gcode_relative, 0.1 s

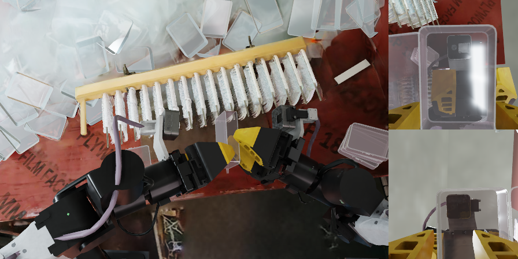R 204 8 282, 37 86 35, 3 36 -93, 33. L 178 37 273, 46 -84 -30, -6 -36 93, 58. Camera -4 -4 933, 32 12 -94, 4 -99 -12

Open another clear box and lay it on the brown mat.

T1 G91 G1 X1.4 Y1.5 Z0.3 A0.0 B0.0 C0.0 S32.1
T2 G91 G1 X-0.4 Y0.4 Z0.6 A-0.1 B-0.1 C0.0 S44.6
